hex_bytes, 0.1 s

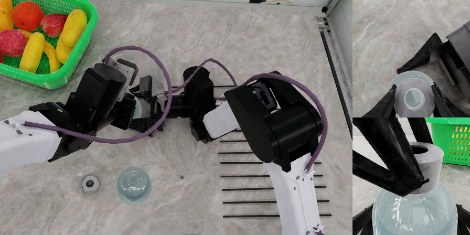R -58 681 365, -99 15 0, 0 0 100, 79. L -62 623 362, 28 68 68, 93 -1 -37, 33. Camera 708, 8 89 45, 100 -9 0

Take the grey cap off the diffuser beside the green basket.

80280A8048088057FD94A83D8077C77F58237F7FFF
